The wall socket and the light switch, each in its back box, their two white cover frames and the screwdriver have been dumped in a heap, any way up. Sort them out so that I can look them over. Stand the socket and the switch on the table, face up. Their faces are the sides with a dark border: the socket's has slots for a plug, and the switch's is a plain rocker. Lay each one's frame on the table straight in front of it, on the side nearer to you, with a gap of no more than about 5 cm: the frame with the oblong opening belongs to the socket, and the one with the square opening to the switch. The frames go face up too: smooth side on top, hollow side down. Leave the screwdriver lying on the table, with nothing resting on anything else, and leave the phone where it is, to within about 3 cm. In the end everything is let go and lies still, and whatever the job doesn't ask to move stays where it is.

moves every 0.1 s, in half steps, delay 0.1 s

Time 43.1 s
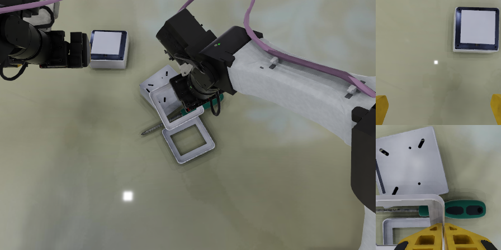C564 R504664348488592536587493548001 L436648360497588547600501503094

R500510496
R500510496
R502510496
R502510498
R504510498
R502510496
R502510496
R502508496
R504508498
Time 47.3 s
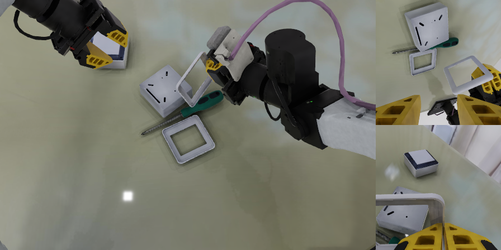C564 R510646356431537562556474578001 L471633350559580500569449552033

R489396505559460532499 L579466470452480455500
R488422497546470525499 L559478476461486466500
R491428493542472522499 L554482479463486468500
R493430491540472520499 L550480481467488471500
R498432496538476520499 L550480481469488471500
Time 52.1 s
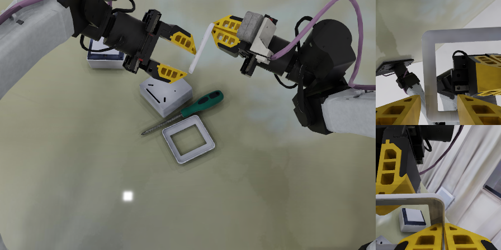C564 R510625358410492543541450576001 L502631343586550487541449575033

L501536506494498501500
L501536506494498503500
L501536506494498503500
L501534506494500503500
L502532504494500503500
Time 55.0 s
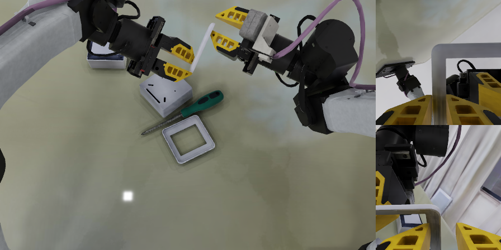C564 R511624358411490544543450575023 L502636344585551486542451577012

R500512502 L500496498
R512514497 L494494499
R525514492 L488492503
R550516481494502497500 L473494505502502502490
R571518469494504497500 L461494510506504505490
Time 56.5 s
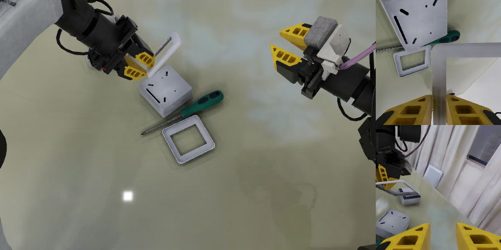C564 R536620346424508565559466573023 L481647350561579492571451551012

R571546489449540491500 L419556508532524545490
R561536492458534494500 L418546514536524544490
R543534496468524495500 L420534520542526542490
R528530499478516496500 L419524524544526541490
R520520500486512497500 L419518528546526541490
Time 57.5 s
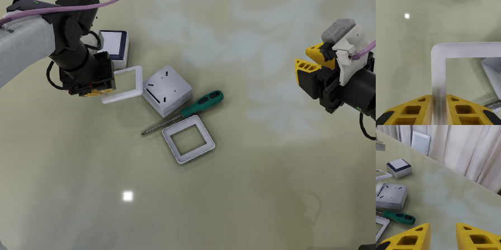C564 R547627344440531574573483566023 L455670352515598512597483515012

R504496500 L442500538539518530490
L456500536534514524490
L468502535528510517490
L471510525525508515490
L476504520519506510490
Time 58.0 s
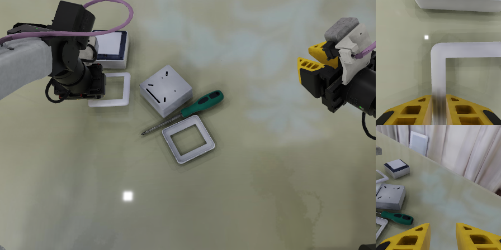C564 R548627344441531575574483565023 L448677355502597526600497503011

L482502518517504508490
L486500517514502505490
L487504513512502505490
L487508509508500505490
L487512507506500505490
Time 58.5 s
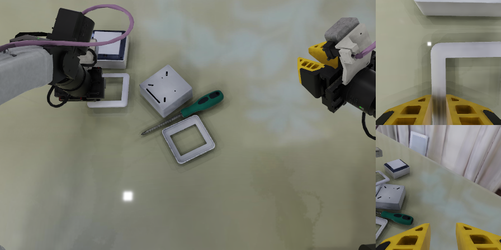C564 R548627344441531575574483565023 L446679357501595531600499501011

L487512505506500505490
L488516503
L486518501
L488514501
L486510501
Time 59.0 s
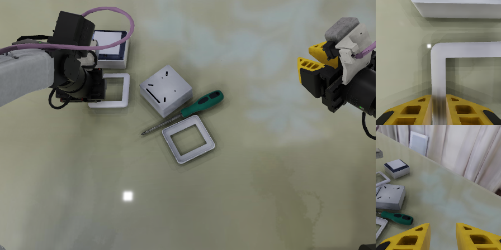C564 R548627344441531575574483565023 L447681358501595532600498501011

L486508501
L488506501
L486506499
L486506499
L488506499500500504522
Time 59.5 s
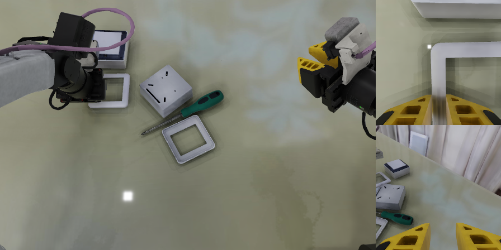C564 R548627344441531575574483565023 L446681358501594533600499501012

L492502501502500502522
L496500502502500502517
hold
hold
hold
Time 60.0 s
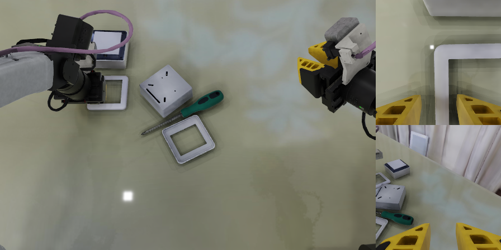C564 R548627344441531575574483565023 L445682358499594533600501501032

hold
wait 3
R481510508494502495540 L502486496
R462518514487502491540 L503474494
R443532524478504484540 L501456490
R437542528470508481532 L499438488
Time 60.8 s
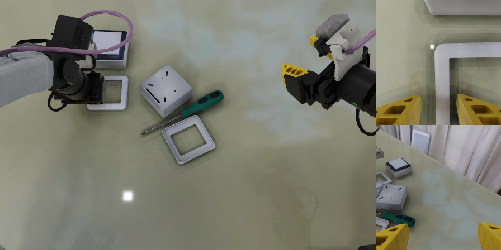C564 R544627346440534573572483567067 L444682357499595532600501501032

R441550530468512479522 L501422492
R445556529466516476506 L489412487506500499500
R447558529464516476500 L478408480508500499500
R447556527464516474500 L469412469506500499500
R451556523466516474500 L458418460506498499500
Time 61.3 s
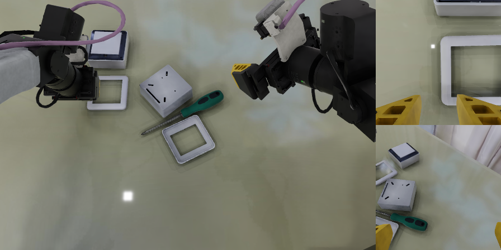C564 R528633353446554565570487570094 L443671354499594534600501501032

R452556515466516474500 L451430449
R455558511464514474500 L450436441500500498500
R474546503472512479500 L466452454
R472552497468512477500 L476458459
R465560490465512472500 L482462462498504498500
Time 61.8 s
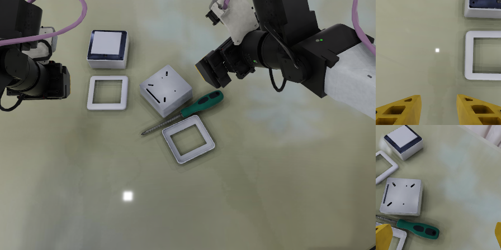C564 R515640358455570555571491570094 L433658348496592539600502504032

R461554492466510474500 L483468466
R460566480461510470500 L490474475
R465574470455512465500 L500484482
R479558474465510472500 L503492486
R478566464461510468500 L503490490
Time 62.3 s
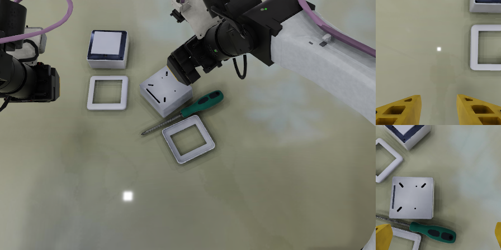C564 R503647360465584542572496569094 L430654345496592538600503504032

R480568458457510466500 L505490490
R483554470465510470500 L503490492
R486562460465506470500 L503490494
R498560456465506468500 L502492496
R494552463469506471500 L502496498
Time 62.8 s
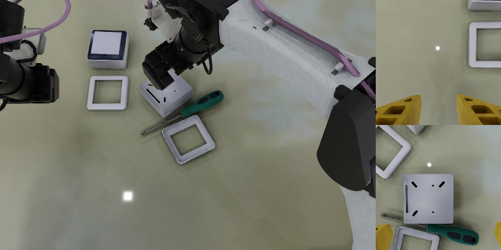C564 R494654358476593526574500567094 L430654343498593538600501503032

R496550463471506473500
R508550461476504475500
R516546465480504478500
R519542470486502482500
R512540479489502485500
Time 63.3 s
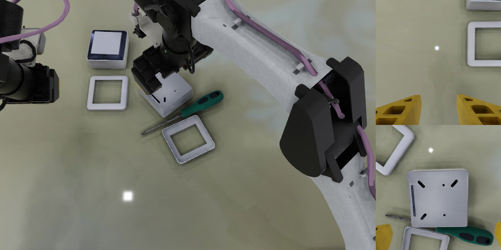C564 R491660356484597517576502565094 L430653343498593538600501503032

R510540481491500487500
R508546481491500487500
R508544483491500487500
R508540483491500487500
R508538481491500487500
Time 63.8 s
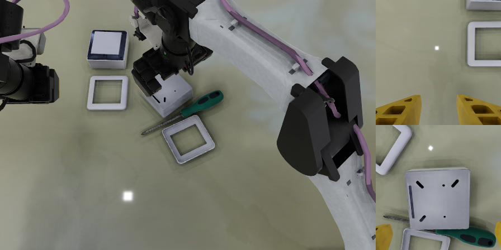C564 R491662356485598515576502565094 L430653343498593538600501503032

R508532481493500487500
R508524481493500489500
R508522481495498489500
R510522483495500489500
R511520487495500491500
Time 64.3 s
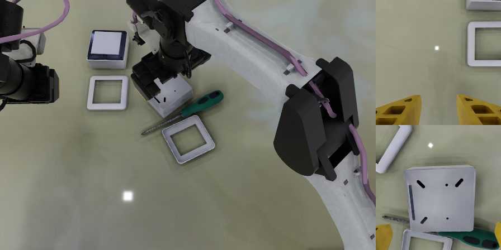C564 R490664355486598514576501565094 L430653343498593538600501503032

R513516493497500492500
R510512497
R506504499
hold
hold
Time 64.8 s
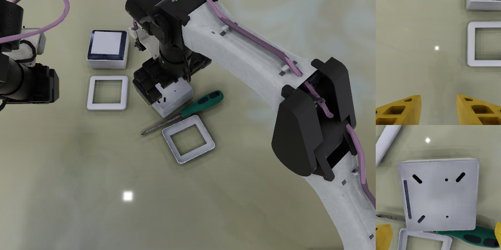C564 R492666354490599513576499565094 L430653343498593538600501503032

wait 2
R496514500
R494528497500498502500
R494528497
R487522505501496506500
R481510510505496509500
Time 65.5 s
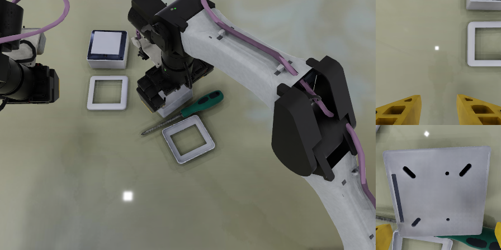C564 R493672352493599510576499565094 L430653343498593538600501503032

R481510512505498509500
R485514509503498506500
R485514507504498504500
R487516507
R487518505
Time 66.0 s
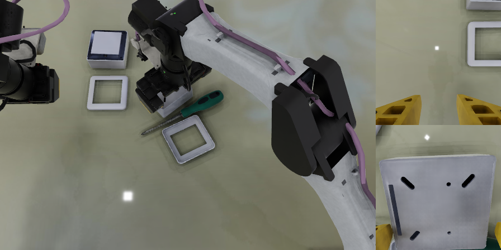C564 R492674354491599511576499565094 L430653343498593538600501503032

R487518505
R490512503
R490508503
R492504503
R492502503
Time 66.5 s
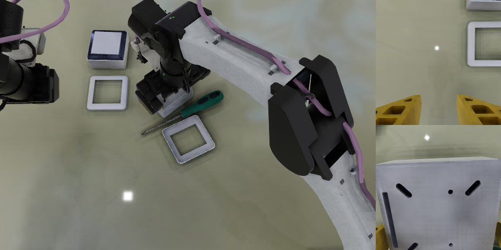C564 R492676354491599512576499565094 L430653343498593538600501503032

R492502501
R492502501
R492502499500498502478
R494502499500498502478
R496502500500498502486
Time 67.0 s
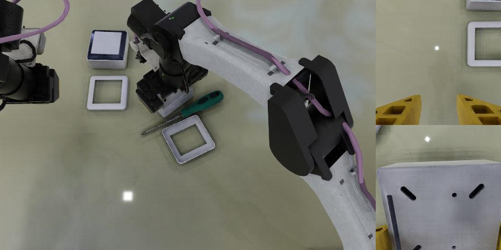C564 R491676354490599512576499565086 L430653343498593538600501503032

R496502500500498502486
R498500502500500502486
hold
hold
hold
hold
